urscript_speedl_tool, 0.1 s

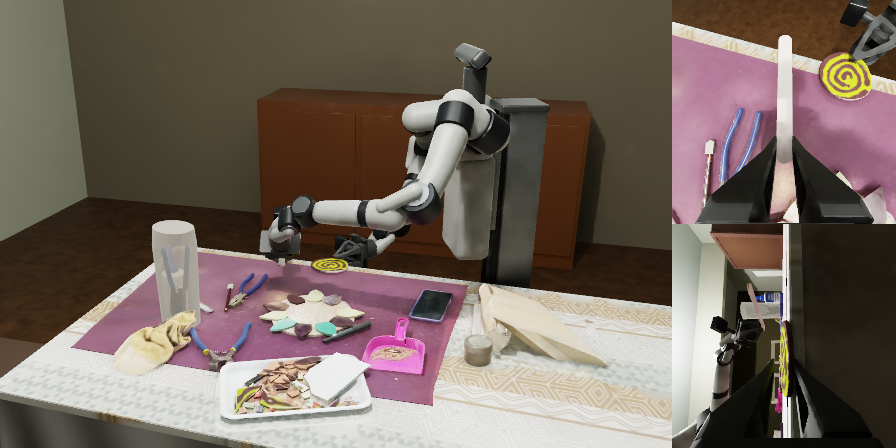R 4 815 1926, -77 2 -63, 1 100 2, 23. L -145 741 1756, -1 79 61, 100 2 0, 18. Camera 820, 0 34 94, 100 0 0

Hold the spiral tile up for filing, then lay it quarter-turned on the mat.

speedl(in_tool([-0.005, -0.008, -0.004, 0.03, 0.00, 0.04]), a=5) # right
rq_move(255) # right
speedl(in_tool([0.000, 0.000, 0.000, 0.00, 0.00, 0.00]), a=5) # left
rq_move(229) # left
